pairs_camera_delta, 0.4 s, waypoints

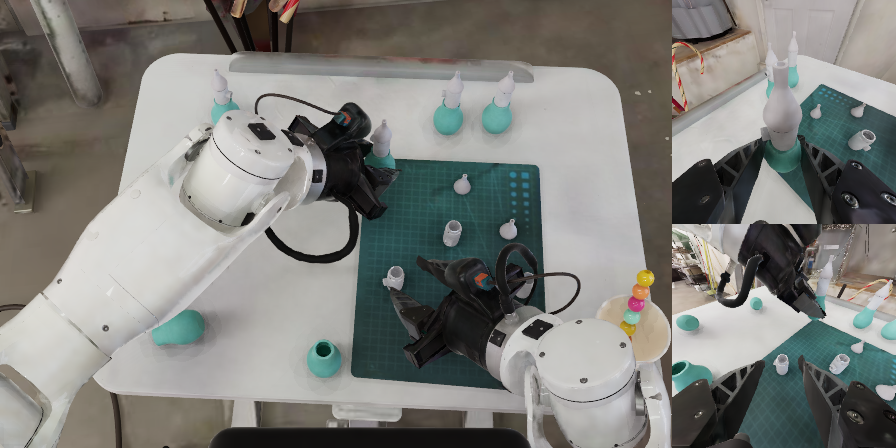R 80 59 878, -53 -31 79, 78 -56 30, 41. L 52 -69 955, 59 -9 80, 60 71 -37, 37. Camera 855, -2 -49 -87

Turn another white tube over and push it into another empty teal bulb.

R: position x=+0 y=+0 z=+0 rotation rx=-0.1 ry=+0.1 rz=+0.0 grip=+1 | L: position x=+28 y=-63 z=+50 rotation rx=-0.4 ry=-13.9 rz=-27.9 grip=-37
